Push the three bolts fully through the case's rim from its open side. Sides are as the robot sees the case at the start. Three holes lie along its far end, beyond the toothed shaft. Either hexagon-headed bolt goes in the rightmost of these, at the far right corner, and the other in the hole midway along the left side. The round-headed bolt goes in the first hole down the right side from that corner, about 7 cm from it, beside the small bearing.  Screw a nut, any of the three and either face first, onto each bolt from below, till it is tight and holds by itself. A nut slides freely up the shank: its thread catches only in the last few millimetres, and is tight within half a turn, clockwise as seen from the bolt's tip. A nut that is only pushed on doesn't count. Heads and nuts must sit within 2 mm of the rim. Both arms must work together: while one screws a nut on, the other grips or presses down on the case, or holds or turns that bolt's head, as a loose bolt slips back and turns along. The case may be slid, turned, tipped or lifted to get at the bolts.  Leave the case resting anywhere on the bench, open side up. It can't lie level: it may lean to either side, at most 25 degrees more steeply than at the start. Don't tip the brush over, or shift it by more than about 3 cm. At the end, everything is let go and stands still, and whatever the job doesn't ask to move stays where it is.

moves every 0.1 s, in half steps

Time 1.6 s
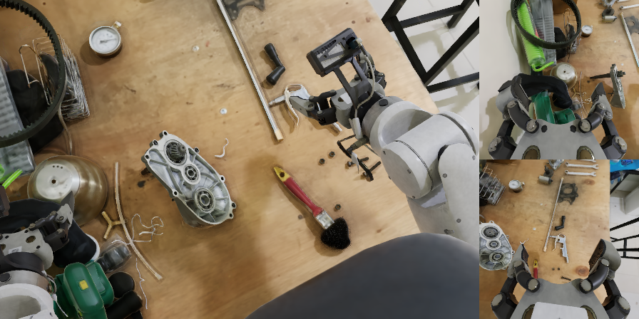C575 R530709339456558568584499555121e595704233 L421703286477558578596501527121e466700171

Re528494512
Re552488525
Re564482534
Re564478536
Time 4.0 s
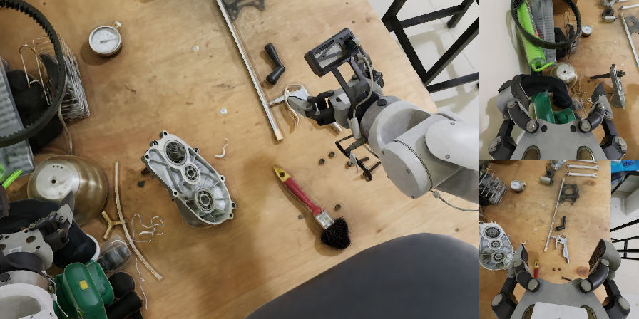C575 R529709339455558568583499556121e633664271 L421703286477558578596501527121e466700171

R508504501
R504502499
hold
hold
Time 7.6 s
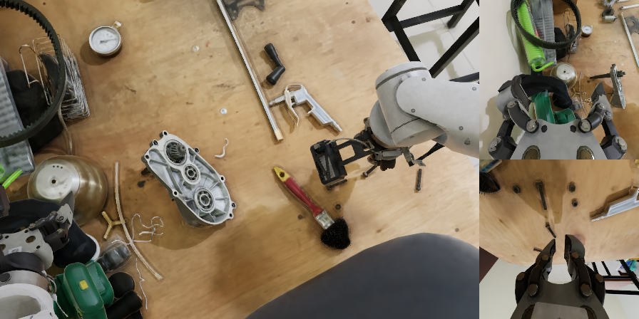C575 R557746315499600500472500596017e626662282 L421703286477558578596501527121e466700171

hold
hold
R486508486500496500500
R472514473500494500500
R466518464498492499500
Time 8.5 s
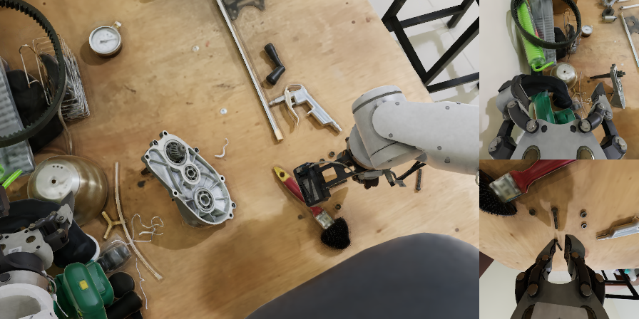C575 R550750308500600500467500594017e622664284 L421703286477558578596501527121e466700171

R488504491
R487506489500496500500
R490506488
R490506486
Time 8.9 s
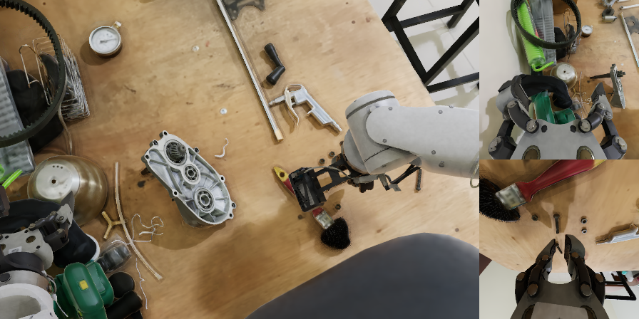C575 R548751306500600500465500594017e620665284 L421703286477558578596501527121e466700171

R490506488500498500500e494492511
R490504488e494490511
R493500495
R496500499
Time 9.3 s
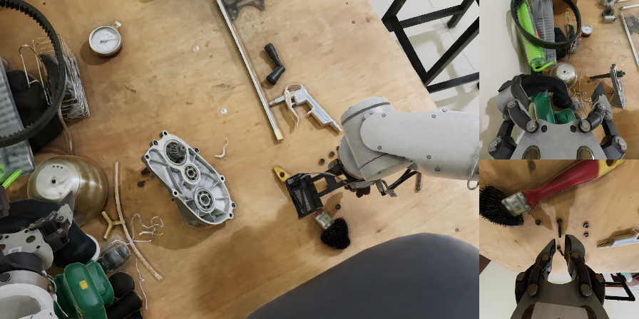C575 R547752305501600500464500593017e619664285 L421703286477558578596501527121e466700171

hold
hold
R498506499
R496512499
R499510497
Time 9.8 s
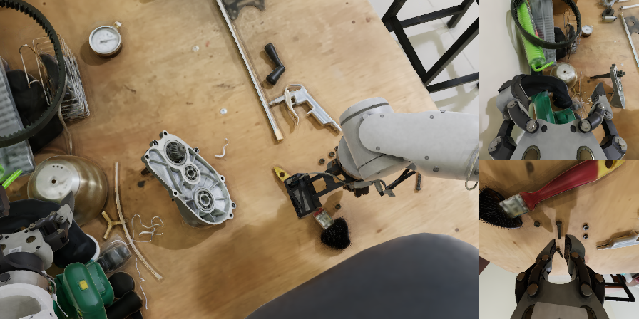C575 R546753305500600500464500593017e619665285 L421703286477558578596501527121e466700171

R499512496
R499514497
R499514496
R501510498e497492508
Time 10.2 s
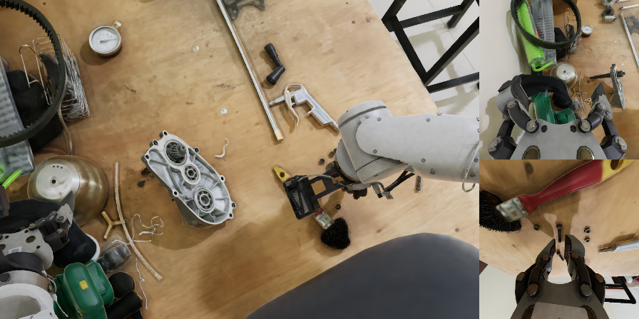C575 R546755304500600500464500593017e618665286 L421703286477558578596501527121e466700171

R501508498e497490508
R501504503
R501504503
hold
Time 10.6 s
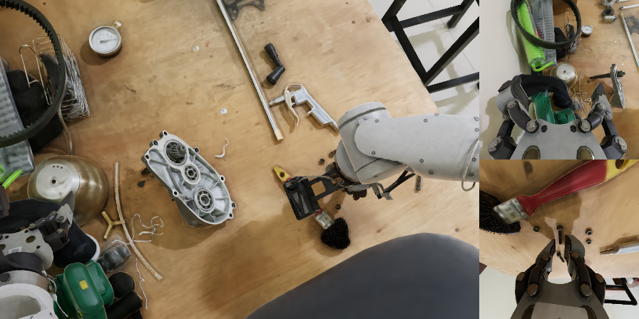C575 R546756304500600500464500593017e618664286 L421703286477558578596501527121e466700171

R500504500
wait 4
R500502500
R500504500
R500504500
R500504500
R500504500
R500504500
R500504500
R500504500
R500504500
R500504500
R501504498
R500504500
R500504500
R501504498
R500504500
R500502500
R500500500
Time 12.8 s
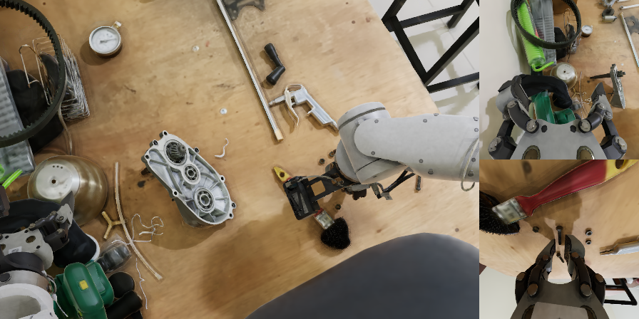C575 R546756304500600500464500593017e617664286 L421703286477558578596501527121e466700171

R500500500500500500484
R500500500500500500484
R500500500500500500493
hold
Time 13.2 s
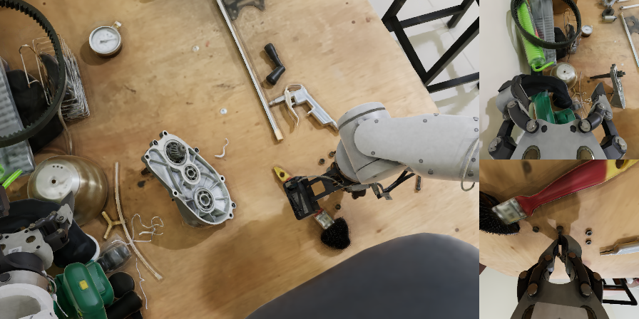C575 R546756304500600500464500593005e618664286 L421703286477558578596501527121e466700171

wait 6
R499464497
R497426497500498500496
R480424497501488503496
R469444491503478503496
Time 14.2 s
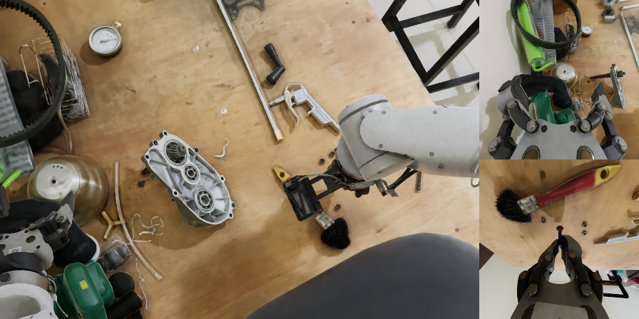C575 R544745303501600500459501591005e618661288 L421703286477558578596501527121e466700171

R456472475501470503496
R446490468499464502496e457494529
R442500462500460500496e448494532
R441498468503458499496
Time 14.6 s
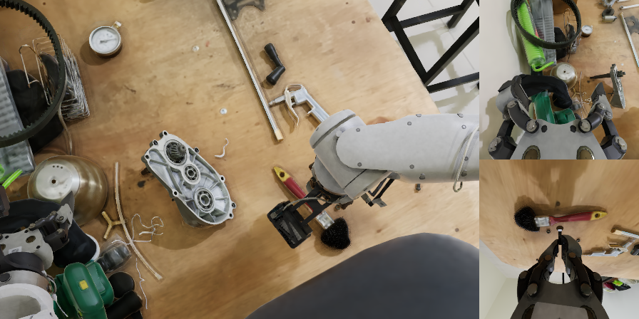C575 R534744296500600500437500578005e611661292 L421703286477558578596501527121e466700171

R440500465502458501496
R441502464500460500496
R442502462500460500496e436484530
R441502464500460500496e431474532
